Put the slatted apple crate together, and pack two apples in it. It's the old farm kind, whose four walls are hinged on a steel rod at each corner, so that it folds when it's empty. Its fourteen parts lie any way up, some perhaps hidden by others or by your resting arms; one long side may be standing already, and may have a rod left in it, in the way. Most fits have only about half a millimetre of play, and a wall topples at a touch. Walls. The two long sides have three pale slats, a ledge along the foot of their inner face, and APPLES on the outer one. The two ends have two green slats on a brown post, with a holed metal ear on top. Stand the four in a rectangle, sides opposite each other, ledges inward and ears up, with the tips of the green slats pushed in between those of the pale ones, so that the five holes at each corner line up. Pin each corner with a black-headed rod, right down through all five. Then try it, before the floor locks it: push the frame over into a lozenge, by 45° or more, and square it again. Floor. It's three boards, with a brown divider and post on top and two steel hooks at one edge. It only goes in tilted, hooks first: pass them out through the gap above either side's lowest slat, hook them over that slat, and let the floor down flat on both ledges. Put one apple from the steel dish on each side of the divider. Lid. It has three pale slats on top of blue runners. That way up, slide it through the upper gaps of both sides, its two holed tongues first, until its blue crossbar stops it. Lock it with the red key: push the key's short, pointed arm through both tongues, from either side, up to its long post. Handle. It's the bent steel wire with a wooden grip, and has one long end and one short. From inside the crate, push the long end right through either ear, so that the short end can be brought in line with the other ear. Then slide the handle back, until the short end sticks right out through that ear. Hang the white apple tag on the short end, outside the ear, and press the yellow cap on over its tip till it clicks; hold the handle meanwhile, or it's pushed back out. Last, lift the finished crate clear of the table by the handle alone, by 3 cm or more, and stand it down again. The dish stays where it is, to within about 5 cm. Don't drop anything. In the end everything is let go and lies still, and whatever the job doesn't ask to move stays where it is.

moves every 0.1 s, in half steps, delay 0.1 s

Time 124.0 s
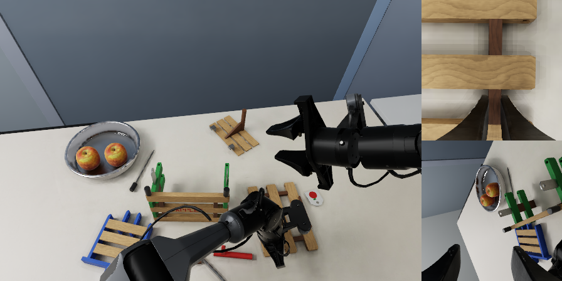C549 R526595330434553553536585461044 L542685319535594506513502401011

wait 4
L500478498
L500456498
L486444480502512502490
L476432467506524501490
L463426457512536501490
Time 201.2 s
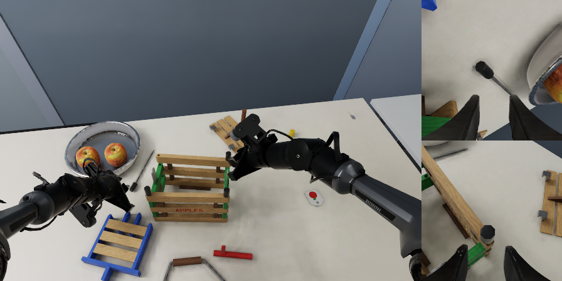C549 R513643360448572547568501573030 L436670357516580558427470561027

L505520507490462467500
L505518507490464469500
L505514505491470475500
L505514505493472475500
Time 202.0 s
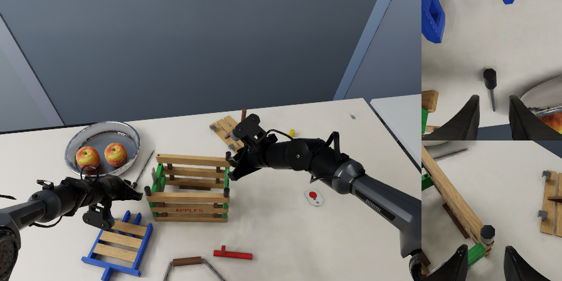C549 R513643360448572547568501573030 L436675358518581556406498533027

L504504500498496496500
hold
L504504498
L504502498
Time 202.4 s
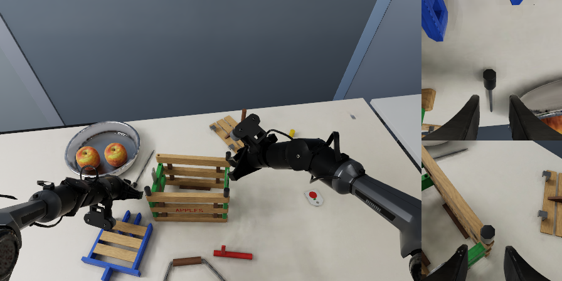C549 R513643360448572547568501573030 L436675359517581557405499530027

L504502498
L504502498
hold
hold
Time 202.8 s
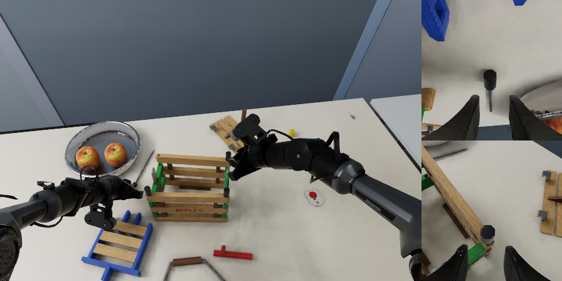C549 R513643360448572547568501573030 L436675359518581556404500529027

hold
L505512507
L508522515
L508522517
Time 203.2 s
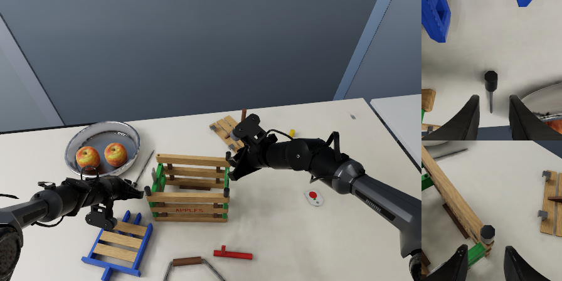C549 R513643360448572547568501573030 L437677359518581556404501529027

L506520517
L502516516
L502514516
L501510512
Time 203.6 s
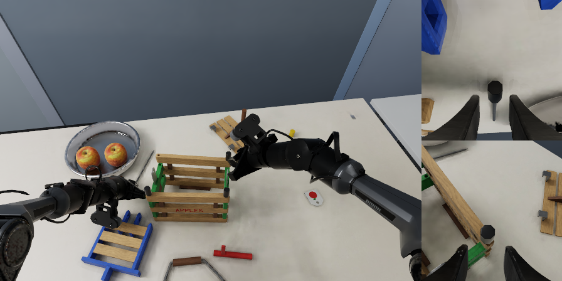C549 R513643360448572547568501573030 L438681361519581556405501530027

L501508512
L501510512
L501512512
L501510510
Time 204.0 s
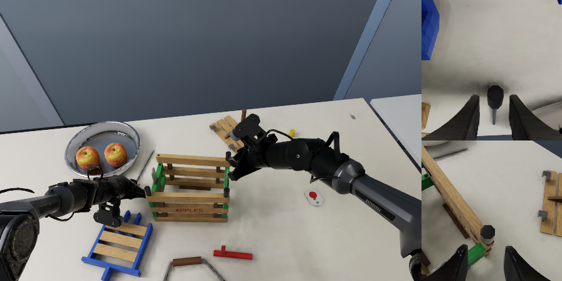C549 R513643360448572547568501573030 L439683363519581556405501530027

L499506506
L498500504
L498498504
L498498504
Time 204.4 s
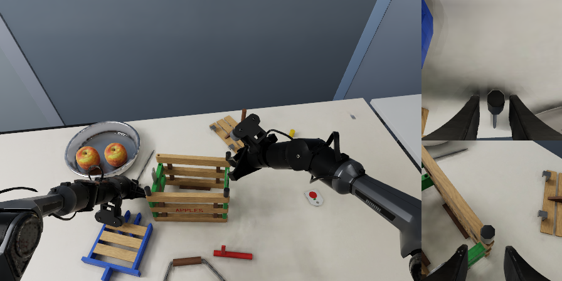C549 R513643360448572547568501573030 L439684364519581556405501530027

L498498504
hold
hold
hold
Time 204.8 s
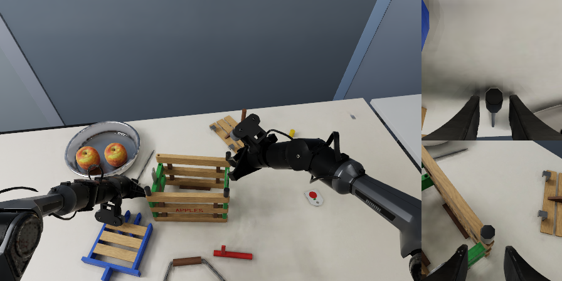C549 R513643360448572547568501573030 L439684364518581556404501530027

hold
R495484493497500508500 L500500500500500500479
R489468487494498513500 L500500500500500498479
R474448481489496525500 L500500500500500498490
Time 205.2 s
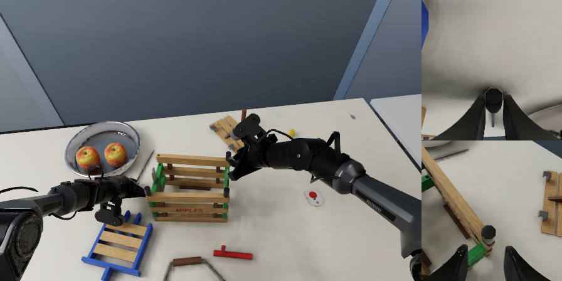C549 R513642360447571546568503573030 L439684364518581556404501530015

R462432480486494533500 L500500500500502500493
R452420482487494539500 L498500500500500500493
R448418484487492539500 L498500500500500500493
R463442490493494527500 L496488500
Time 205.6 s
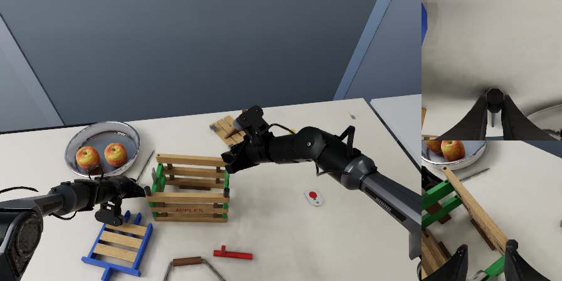C549 R507633357435564540565521573030 L439684364518581556405500530013

R480466496496496514500 L496476500
R492486499 L494458501502500502490
R498492502 L492442503505502505490
R498492504 L483422510515506512490
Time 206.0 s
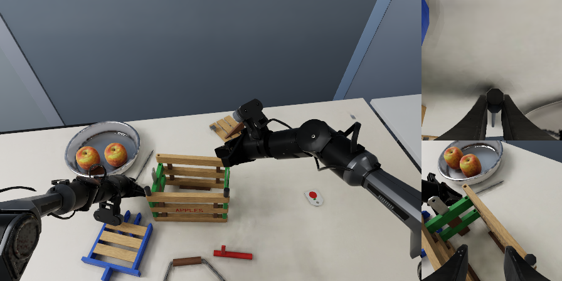C549 R504629356429560537562528573030 L438682364517581556405499530013

R498492504 L472412513520510516490
R498494502 L477428511518510514490
L475426509518512518490
L475420507522516523490
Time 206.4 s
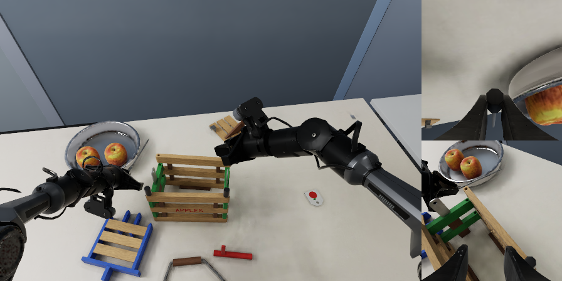C549 R504628356429559537562528573030 L435671366514577562406490534013

L477424505520514522490
L477416505523516525490
L477410503525518529490
L481428504520514522490
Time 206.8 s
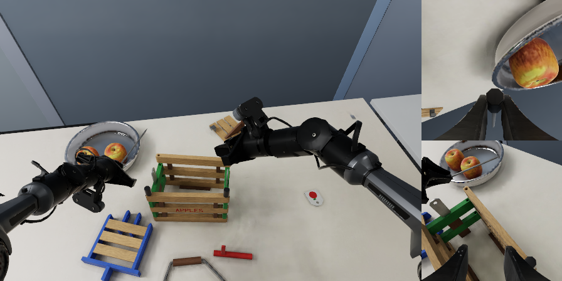C549 R504627356428559537562528573030 L432659367511572568412475540013

L484426500521516527490
L486420498523520531490
L492410497524526537490
L495408495524528539490
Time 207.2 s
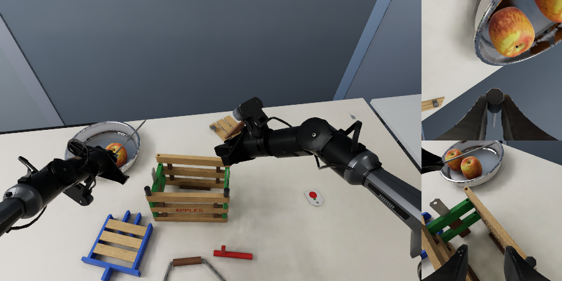C549 R504627356428559537562528573030 L431648367509566574421459546014

L501412492523528541490
L507414491521528541490
L514418487519530541490
L520422486519532542490
